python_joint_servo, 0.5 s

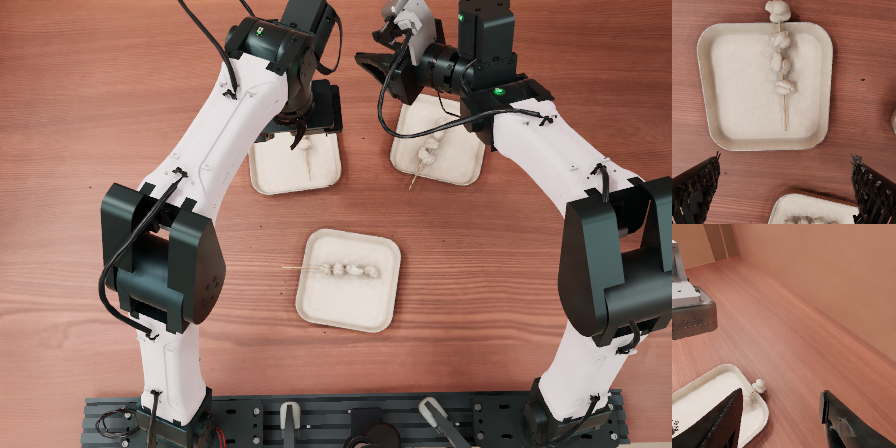R joints 15 112 79 7 -39 -17, 499 -17 207, 52 77 -35, 82 -57 -2, 45. L joints -23 120 109 -69 -3 -26, 414 89 142, 17 -3 -99, 7 -100 4, 80. Camera 19 28 894, 31 1 -95, -2 -100 -2
right.servo_j([0.261, 1.962, 1.374, 0.118, -0.675, -0.289])
right.gripper.move(0.045)
left.servo_j([-0.400, 2.100, 1.902, -1.211, -0.050, -0.460])
left.gripper.move(0.080)

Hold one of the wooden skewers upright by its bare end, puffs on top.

right.gripper.move(0.044)
left.servo_j([-0.415, 2.165, 1.994, -1.266, -0.090, -0.523])
